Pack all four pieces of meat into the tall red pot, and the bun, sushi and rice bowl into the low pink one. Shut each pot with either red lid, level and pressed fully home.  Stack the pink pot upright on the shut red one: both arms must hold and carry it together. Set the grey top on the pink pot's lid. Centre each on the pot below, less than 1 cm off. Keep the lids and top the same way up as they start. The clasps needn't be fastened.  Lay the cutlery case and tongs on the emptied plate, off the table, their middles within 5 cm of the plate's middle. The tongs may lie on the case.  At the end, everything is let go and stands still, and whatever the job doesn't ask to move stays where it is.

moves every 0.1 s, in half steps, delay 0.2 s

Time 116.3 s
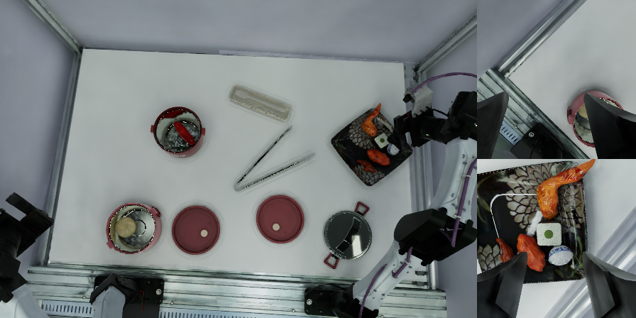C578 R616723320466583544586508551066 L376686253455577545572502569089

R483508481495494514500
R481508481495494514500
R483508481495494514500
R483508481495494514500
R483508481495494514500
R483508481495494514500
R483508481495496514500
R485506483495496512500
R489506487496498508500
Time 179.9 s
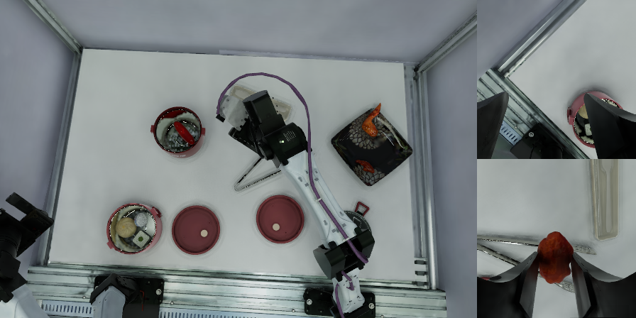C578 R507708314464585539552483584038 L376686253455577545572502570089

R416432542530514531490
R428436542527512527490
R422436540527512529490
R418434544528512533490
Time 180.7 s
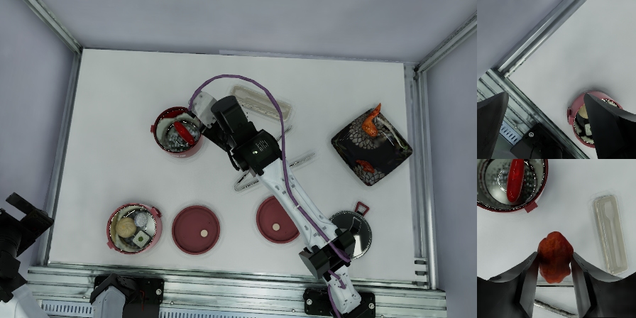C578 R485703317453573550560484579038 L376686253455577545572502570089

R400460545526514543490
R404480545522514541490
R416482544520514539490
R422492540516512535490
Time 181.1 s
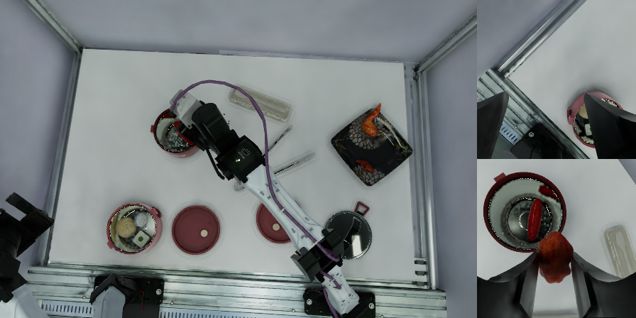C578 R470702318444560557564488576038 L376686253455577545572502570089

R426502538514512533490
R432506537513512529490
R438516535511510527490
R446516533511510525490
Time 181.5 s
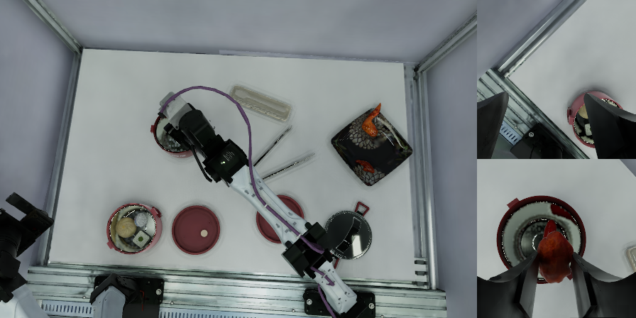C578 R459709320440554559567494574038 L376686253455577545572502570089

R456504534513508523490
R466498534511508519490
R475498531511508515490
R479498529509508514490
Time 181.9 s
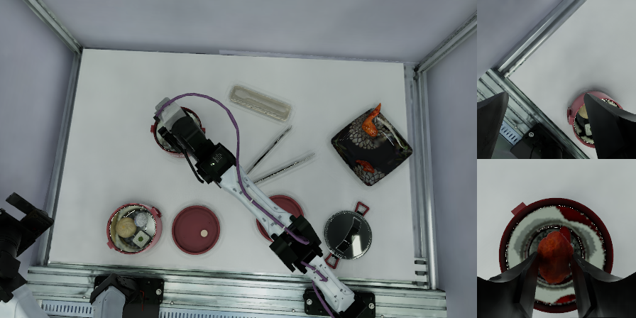C578 R453720321439552559569498573038 L376686253455577545572502570089

R481486529511506513490
R481468527513506513490
R483462527513506513490
R483458527513506511490
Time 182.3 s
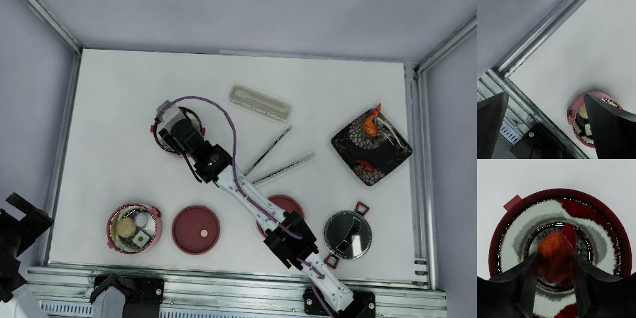C578 R452728321440554559570500572038 L376686253455577545572502570089

R483460529513504511490
R485464527512504509490
R489466525510504509490
R491468522508504508490
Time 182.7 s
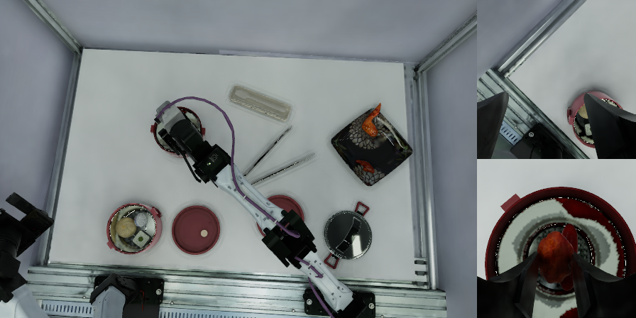C578 R451729321440554559570500571038 L376686253455577545572502570089

R491472522508504506490
R491472522508504506490
R493470518508504506490
R495468518506504506490
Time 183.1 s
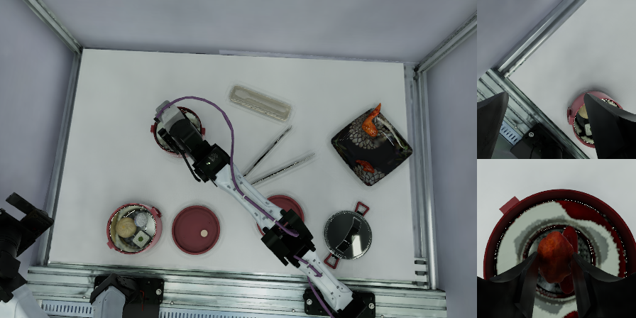C578 R450730322440554559570500571038 L376686253455577545572502570089

R495468516506504506490
R495468516506504506490
R497468516508504506490
R495468516508504506490
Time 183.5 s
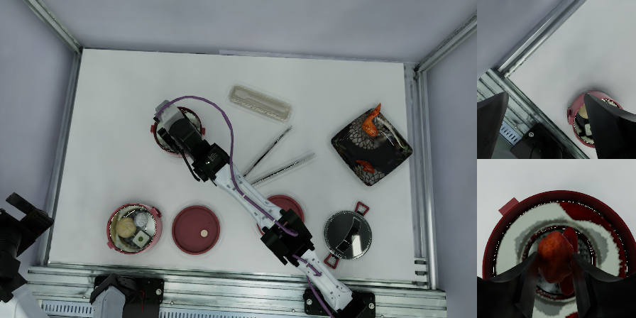C578 R450730322440554559570500571038 L376686253455577545572502570089

R497468516508504506490
R497468516508504506490
R497468516508504506490
R497468516508504506490
R497468516508504506490
R495468516508504506490
R495470514506502506490
R495472512506502506490
R496484508
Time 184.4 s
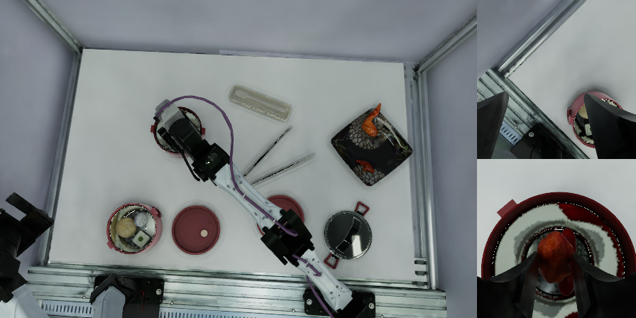C578 R450729323440553560571500571038 L376686253455577545572502570089

R498492506
R498492506
R498492506
R498492506
R498492506
R498492506
R498492506
R498492506
R498492506
R498492504
R500494504
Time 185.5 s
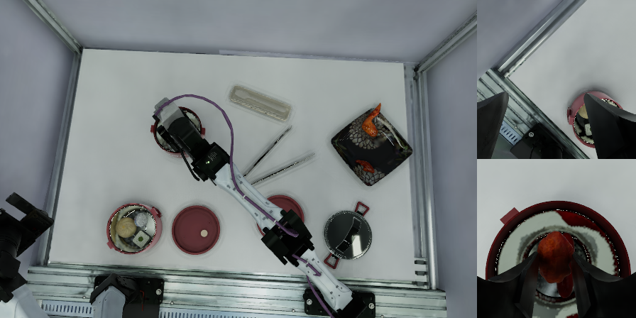C578 R450727324440552561571499570038 L376686253455577545572502570089

R500496504
R500496504
R500496502
hold
hold
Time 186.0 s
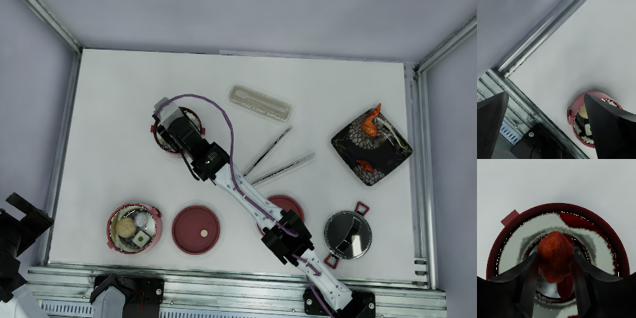C578 R449726324440551561571499570038 L376686253455577545572502570089

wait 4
R500498502500500502514
R500498502500500502513
R500498502500500502513
hold
hold
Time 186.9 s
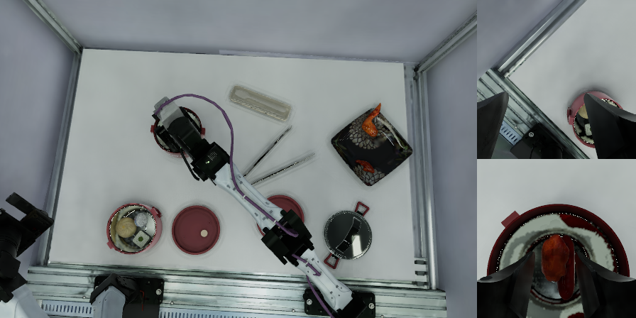C578 R449726324440551562571500570049 L376686253455577545572502570089

hold
hold
R502496498
R502492498502500500500
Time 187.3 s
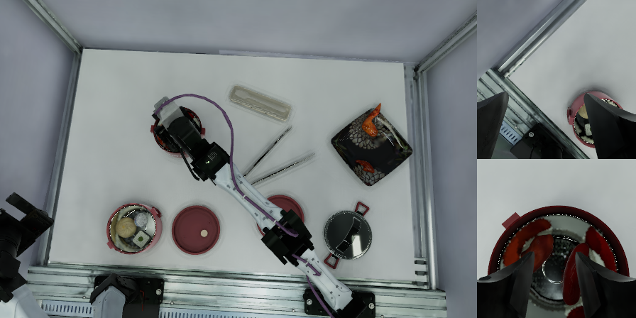C578 R449726324439550562571500570050 L376686253455577545572502570089

R502476498506500504500
R502458498508500508500
R510424500512498509500
R516384499514496509500
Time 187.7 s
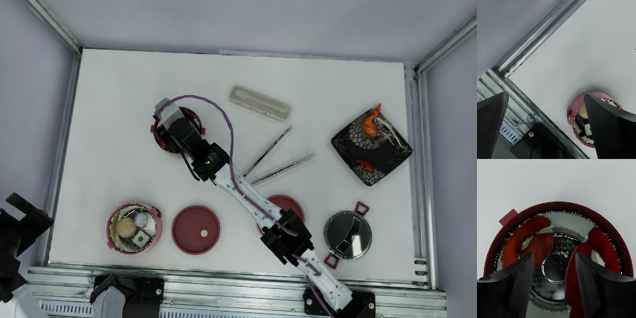C578 R449729324440551562572500570050 L376686253455577545572502570089

R538372496512494503500
R556366493510492498500
R584390488501490488500
R599418485495488478500
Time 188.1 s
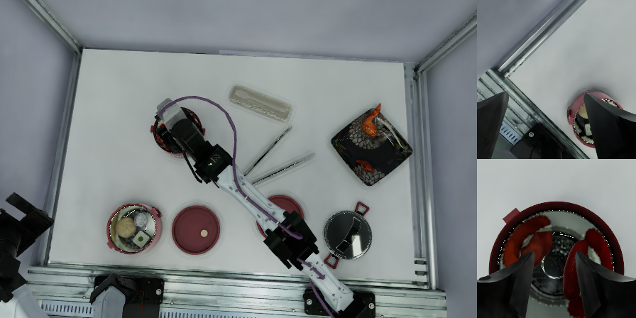C578 R451722323439549562571500570050 L376686253455577545572502570089

R601452477489486473500
R601480469487484471500
R600498461484482469500
R600500457483482471500
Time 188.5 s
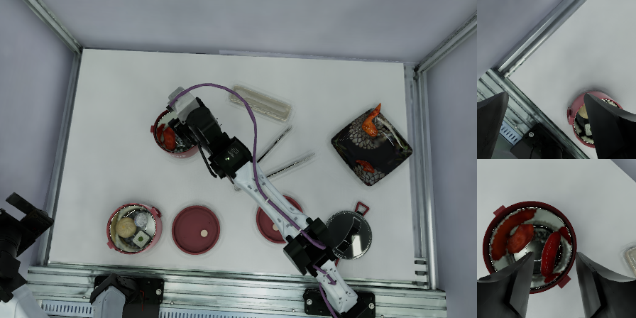C578 R464710324441552562570496571050 L376686253455577545572502570089

R600490461487482477500
R602486461489482481500
R600486461491482482500
R598484463491482484500
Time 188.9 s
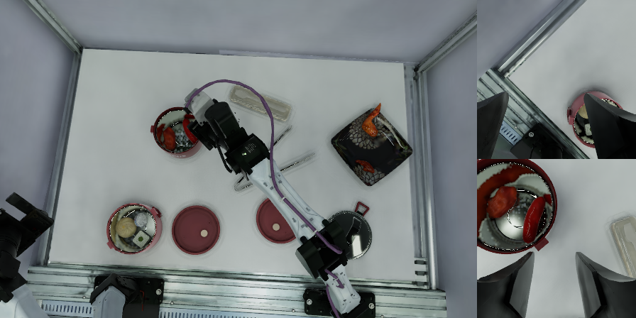C578 R479713321446564555567494574050 L376686253455577545572502570089

R594486465491482486500
R590492464491482488500
R592494461492484490500
R592496461490484491500
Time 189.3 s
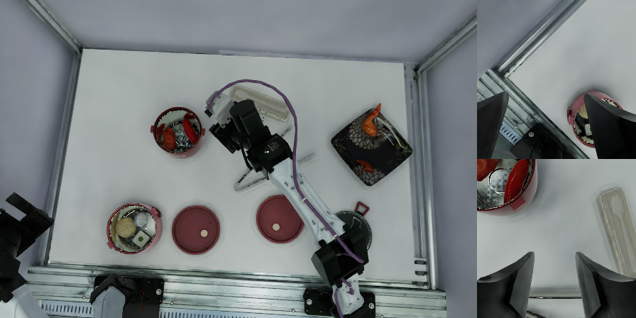C578 R494714319449570550564492577050 L376686253455577545572502570089

R588492462490484492500
R588490464490486492500
R590494460490486494500
R588496458488486495500
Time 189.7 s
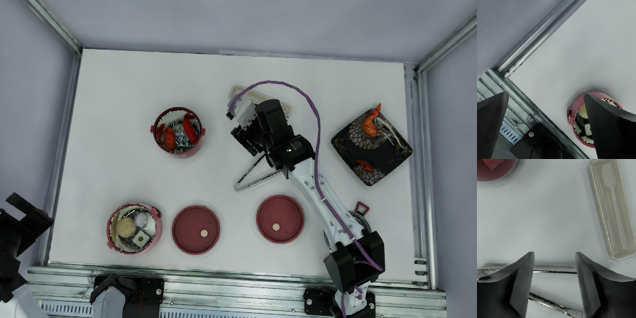C578 R508715317451574546562493578050 L376686253455577545572502570089

R588496456488486497500
R588496458488486499500
R584498456488488499500
R584500454488488501500
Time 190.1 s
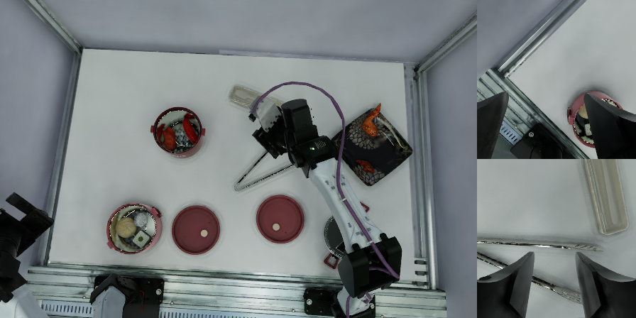C578 R522717315453577543561494579050 L376686253455577545572502570089

R584500454488490501500
R580500454486490503500
R580498454486490505500
R580498454486490507500
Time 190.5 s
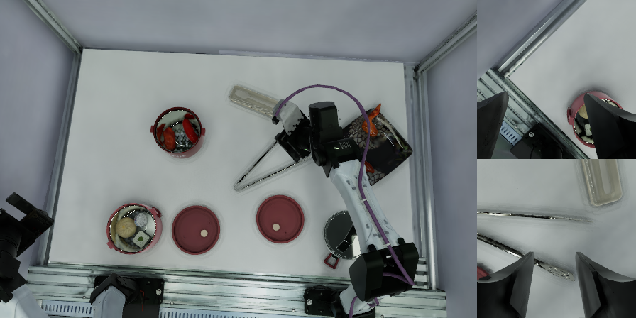C578 R537719312454579540562497578050 L376686253455577545572502570089

R576500450486492507500
R576500450488492509500
R574498450489494511500
R570498451489494511500
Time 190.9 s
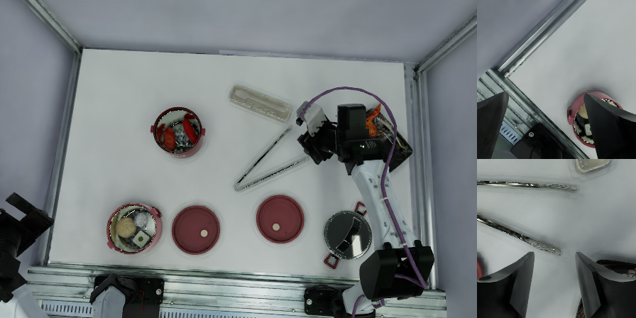C578 R552721310455581537564500577050 L376686253455577545572502570089

R572496452489494513500
R570498453489496515500
R566500451489496515500
R566502453491496516500
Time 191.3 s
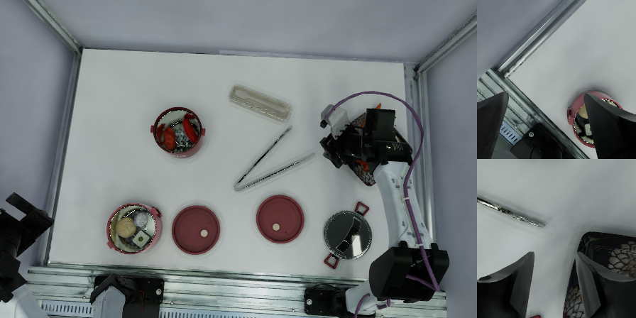C578 R566722308454581537567503575050 L376686253455577545572502570089

R566506453491498518500
R562510453489498521500
R562514455489498521500
R554518457489498523500
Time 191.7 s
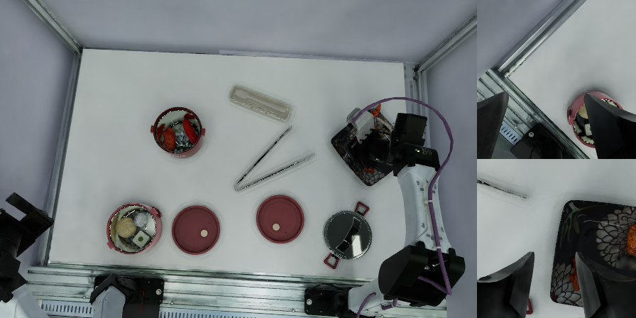C578 R581722305454580539570505571050 L376686253455577545572502570089

R544516464491496522500
R527506475495496520500
R519496481497494518500
R511492483497494518500
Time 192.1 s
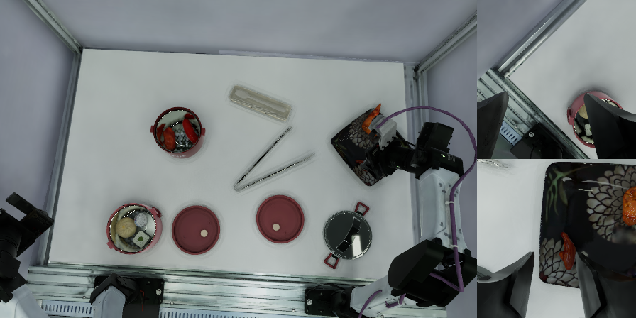C578 R595726301452579539573511567050 L376686253455577545572502570089

R509494484497496518500
R503498482497496518500
R501498480495496518500
R497498482495496516500
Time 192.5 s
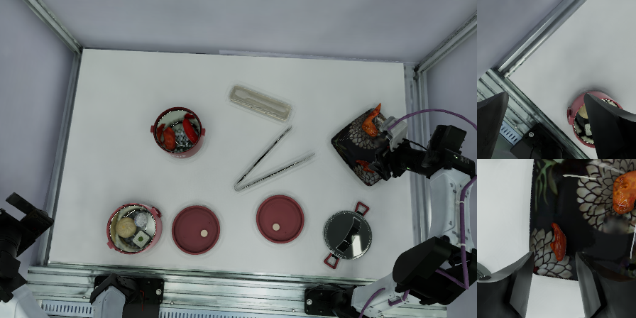C578 R599726300451578540574512567050 L376686253455577545572502570089

R495496484495494516500
R495496486497496516500
R497494486497496518500
R493494486497496516500
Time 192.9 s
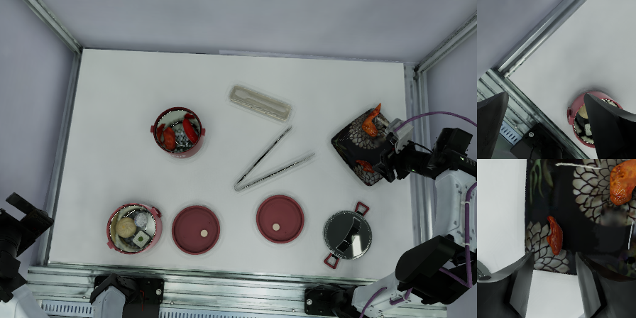C578 R602726299451577540574513566050 L376686253455577545572502570089

R487494489497496516500
R481492489497494516500
R479492489497494516500
R479492489497494516500
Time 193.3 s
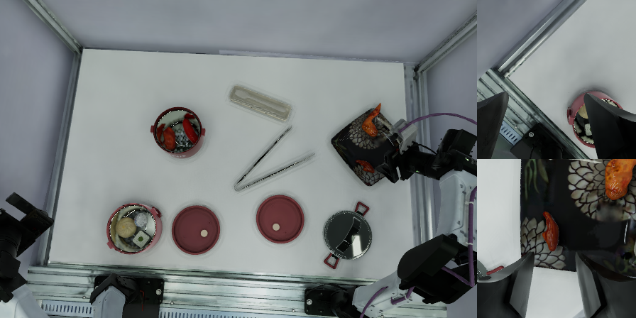C578 R604727299451577541575513565050 L376686253455577545572502570089

R479492489497494514500
R479492489497496514500
R479494489497496514500
R479494489497496514500
R479494487495496516500
R479494487495496516500
R479494487495496516500
R479494487495496514500
R479494487495496514500
R474496491497494516500
R468500494497494520500
R460512500499494522500
R454524504499494522500
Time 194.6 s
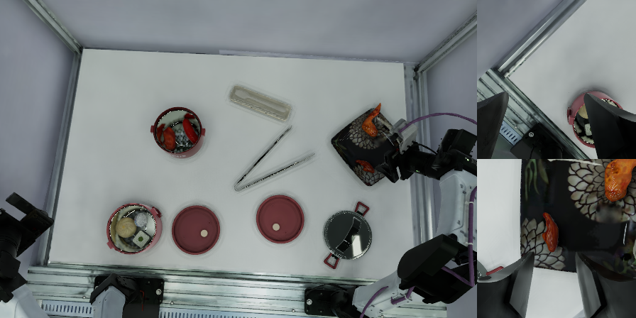C578 R604726299450576541574513566050 L376686253455577545572502570089

R454542506499494520500
R450558506497494518500
R454564504495496518500
R462560502495496516500
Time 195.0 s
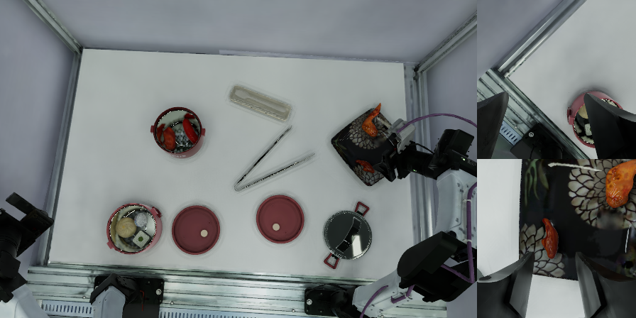C578 R602729301448574542573513567050 L376686253455577545572502570089

R470544499497498516500
R474536497497498516500
R472530495497498516500
R472528493497496516500
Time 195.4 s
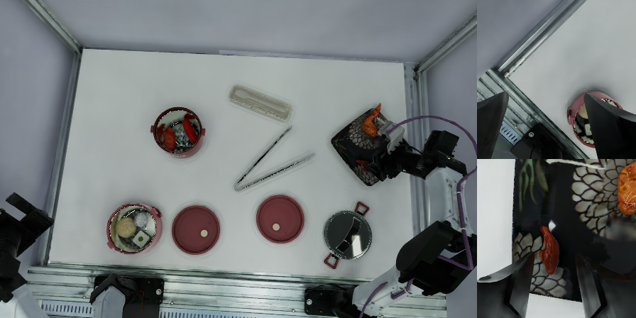C578 R600738302447574541573514567050 L376686253455577545572502570089

R469524489495496516500
R473522487493496514500
R477520485493498512500
R481522481491498510500
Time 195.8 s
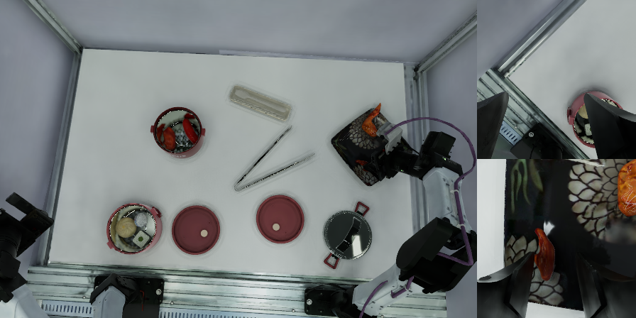C578 R601741303448574542573513567050 L376686253455577545572502570089

R483522479488498509500
R483520481488498509500
R483518481488498509500
R483516481490498508500
